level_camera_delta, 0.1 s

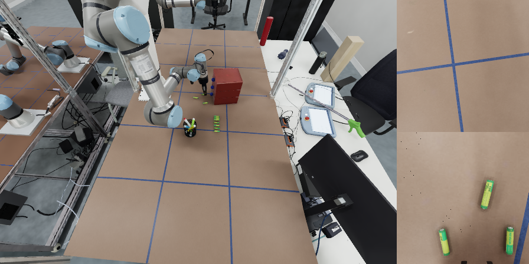R 54 937 1049, 15 99 0, -4 1 100, 26. L 167 720 1872, 13 99 2, -23 4 -97, 88. Camera 1009, 0 82 58, 100 0 0

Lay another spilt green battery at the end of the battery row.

R499520556501499498499
